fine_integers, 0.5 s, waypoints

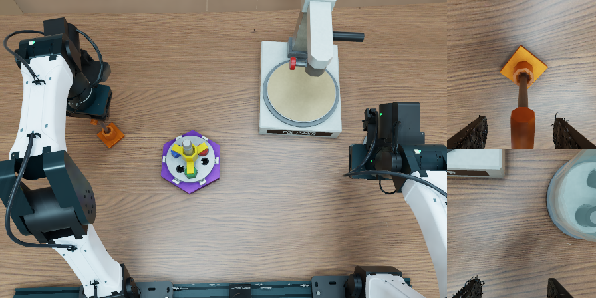R 264 -266 125, 31 -4 -95, -6 -100 2, 42. L 387 314 127, 2 0 -100, -17 -99 0, 44. Camera 26 45 903, 33 -1 -94, -3 -100 1
26355,-26551,12452,30689,-890,4838,4166,38713,31440,12711,-31284,2622,-295,4433

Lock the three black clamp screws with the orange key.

26311,-26532,12461,30690,-901,4816,4168,38745,31355,12986,-31278,2708,-313,0
